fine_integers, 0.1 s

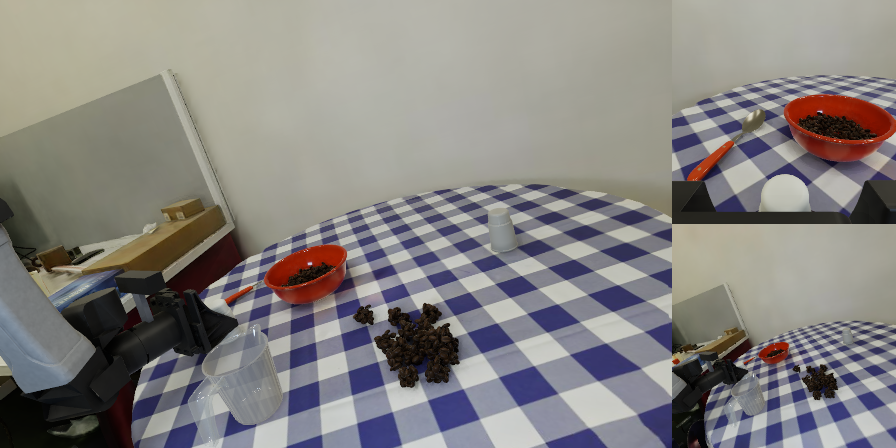R 495 161 27, 99 -4 -12, -4 -100 0, 38. Camera 140 -404 339, 76 57 -31, 49 -82 -30
49539,16055,2727,23308,-452,20586,3782

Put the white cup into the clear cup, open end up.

49326,16037,3169,23502,-439,20357,3221
